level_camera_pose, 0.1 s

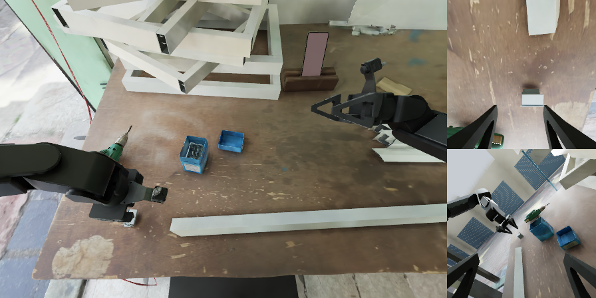R 227 350 308, -100 1 0, 1 71 70, 99. L -221 466 125, 0 100 0, -7 0 -100, 53. Base. Camera 560, -1 86 51, 100 2 0
R557587327400501500501571570099 L445616281500600500493500400053 B500500500

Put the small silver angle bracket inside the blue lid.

R557587327400501500501571570100 L444617280500600500493500400054
